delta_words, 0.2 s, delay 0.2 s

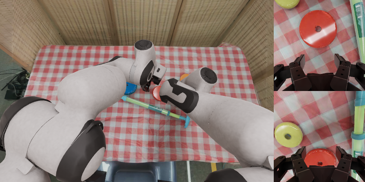R 208 808 278, -17 98 9, -49 0 -87, 63. L 86 806 347, 17 98 -10, -49 -1 -87, 61. Camera 861, 1 93 36, 100 -1 0

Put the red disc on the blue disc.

R left 1 down 31 away 2 tipaway 1 close 16 L right 5 down 32 tipaway 0 close 14
